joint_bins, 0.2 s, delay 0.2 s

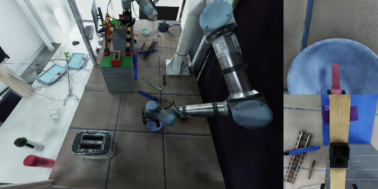R joints 49 -15 87 -145 107 -49, 560 -100 417, 2 -35 -94, 100 6 0, 44. L joints -57 -67 -97 -125 -138 -49, 257 727 53, -25 -6 -97, 21 -98 0, 17. Camera 384 1118 1019, 2 -57 -82, -100 -5 1

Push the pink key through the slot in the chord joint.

128 128 128 128 128 128 128 123 125 124 150 125 142 1
